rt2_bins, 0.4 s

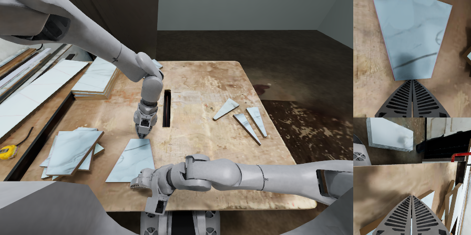R 67 204 17, 12 70 -70, 0 71 71, 0. L 298 205 21, -6 29 -95, -2 96 29, 0. Base. Head 0 49. Camera -107 24 635, 66 0 -75, 0 -100 0

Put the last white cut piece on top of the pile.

0 120 129 139 128 131 131 255 132 128 141 128 125 129 255 128 128 128 128 128
